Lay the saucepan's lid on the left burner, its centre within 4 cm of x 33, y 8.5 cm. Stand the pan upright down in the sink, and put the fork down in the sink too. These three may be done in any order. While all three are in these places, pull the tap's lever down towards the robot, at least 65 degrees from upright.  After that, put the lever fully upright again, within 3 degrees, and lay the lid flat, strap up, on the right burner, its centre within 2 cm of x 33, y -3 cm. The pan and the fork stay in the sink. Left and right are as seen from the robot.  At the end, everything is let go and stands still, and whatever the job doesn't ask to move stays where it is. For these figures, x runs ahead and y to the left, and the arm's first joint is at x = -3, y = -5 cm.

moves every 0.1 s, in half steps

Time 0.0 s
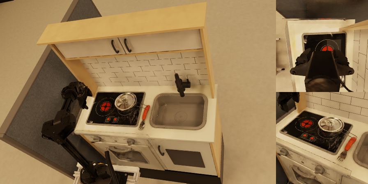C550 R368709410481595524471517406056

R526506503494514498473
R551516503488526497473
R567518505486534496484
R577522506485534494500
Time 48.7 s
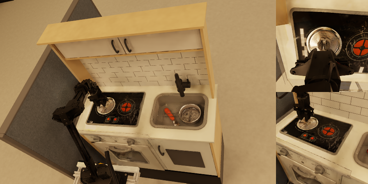C550 R376729417498600500402498521025

R523516506
R526512505
R528508505
R530508506
R528510503
R530508504
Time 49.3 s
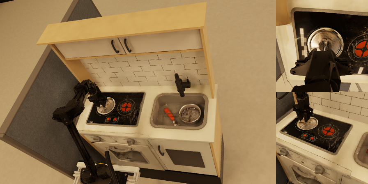C550 R375730418498600500402498520025

R522506504
R518504501
R516502502
R508500502
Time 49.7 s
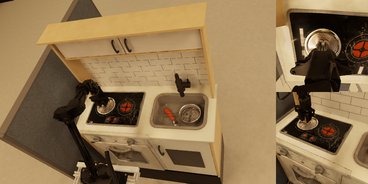C550 R377731418499600499402499521025

hold
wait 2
R502506501500500500505
R502512501502500501505
R502512501
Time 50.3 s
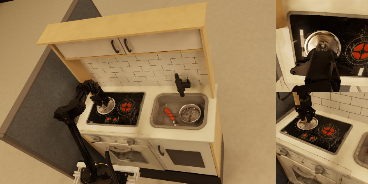C550 R378731419499600501402499521029

R502514499
R502514499
R501510496
R501512496
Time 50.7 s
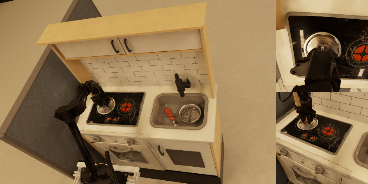C550 R378733420499600502402498521029

R501516496
R501518496
R502518494
R501518496
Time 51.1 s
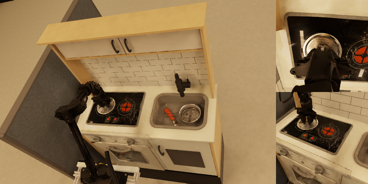C550 R378734420499600503402498521029

R500500500500500500500
R500500500
R501504498
R501506498
R501506498498500499470
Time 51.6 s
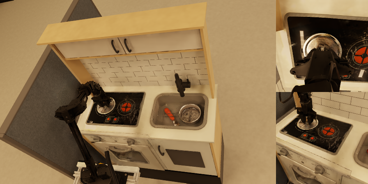C550 R378734420499600503402498521023

R501504498498500499470
R508486494498500499483
R514462493500500500495
R540472488500500500495
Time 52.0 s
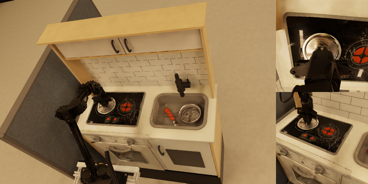C550 R379734420499600502402499520006

R567486480498502499495
R568488485
R568486485
R566484484
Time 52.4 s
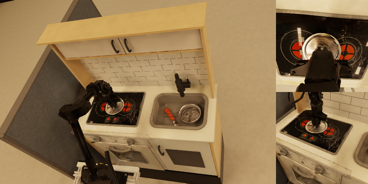C550 R392734415499600499402499519006

R559482486
R548484492
R534490494
R528494497
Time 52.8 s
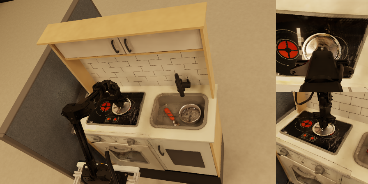C550 R400734413499600499402499520006

R523496498
R521498497
R517498496
R516498496
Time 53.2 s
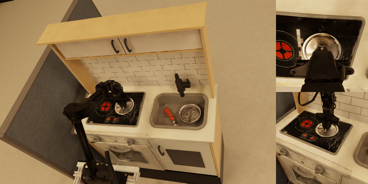C550 R403734413499600501402499520006

R516500494
R516502494498502499495
R514500495
R509498496
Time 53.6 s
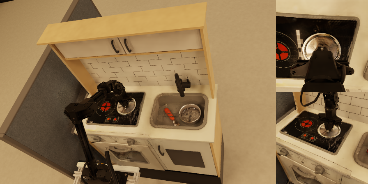C550 R406734413500600501402499521006

R505496497
R501496498
R500496500
R501496498
hold
R498450491500500500525
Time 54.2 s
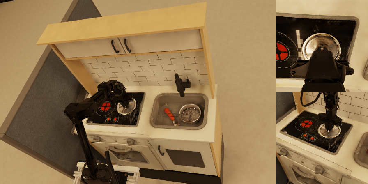C550 R406734412500600500402500521008

R497404487500500500525
R493380471504500501519
R490374458506500500500
R492416473507500498500
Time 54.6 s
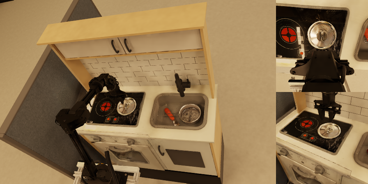C550 R405715406499600500402499520029

R496466491
R499492498
hold
hold
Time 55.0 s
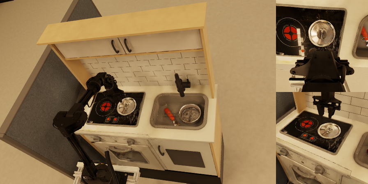C550 R405712406500600501402500520029

hold
hold
hold
hold
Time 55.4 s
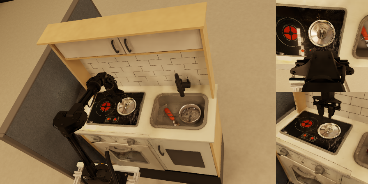C550 R404713406500600501402500520029

hold
hold
hold
hold
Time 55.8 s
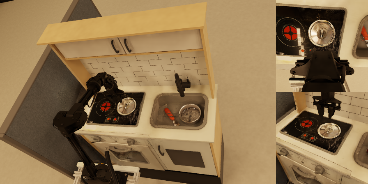C550 R405713406500600501402500520029

hold
hold
hold
hold
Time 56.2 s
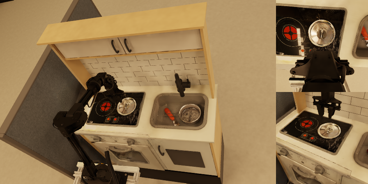C550 R405713406500600501402500520029

done
